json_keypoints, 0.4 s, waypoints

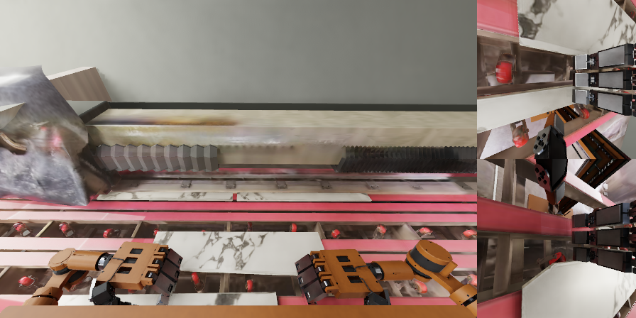R 173 -286 31, -35 -7 -94, -69 -65 31, 47, tips -132 -51 133, -147 -106 131, -125 -134 126, -102 -159 114. L 192 285 34, -32 11 -94, 62 -73 -30, 47, tips -133 59 130, -142 114 126, -118 140 121, -91 162 113. Base. Camera 84 1 716, 77 -1 -63, 0 -100 1
{"right": {"points": [214.6, -277.4, 143.7, 196.4, -264.3, 21.0, 149.7, -308.3, 41.8], "thumb": [-131.7, -51.3, 133.1], "index": [-146.8, -105.6, 131.4], "middle": [-125.2, -133.9, 125.7], "ring": [-101.5, -158.9, 113.7]}, "left": {"points": [230.3, 271.1, 146.8, 212.3, 260.1, 24.0, 170.8, 309.1, 44.1], "thumb": [-132.8, 58.7, 129.8], "index": [-142.1, 113.9, 126.3], "middle": [-117.8, 139.8, 120.8], "ring": [-90.7, 162.4, 113.3]}, "base": [0.0, 0.0, 0.000]}

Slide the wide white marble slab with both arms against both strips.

{"right": {"points": [212.9, -277.7, 143.4, 196.1, -265.0, 20.5, 149.1, -308.6, 40.8], "thumb": [-131.2, -51.3, 133.3], "index": [-145.9, -104.9, 131.4], "middle": [-124.8, -133.5, 125.5], "ring": [-101.5, -158.9, 113.9]}, "left": {"points": [229.2, 271.1, 145.4, 213.5, 260.6, 22.2, 171.4, 308.8, 41.7], "thumb": [-132.3, 58.6, 130.0], "index": [-142.1, 113.9, 126.4], "middle": [-117.6, 139.9, 122.1], "ring": [-90.4, 162.3, 114.1]}}
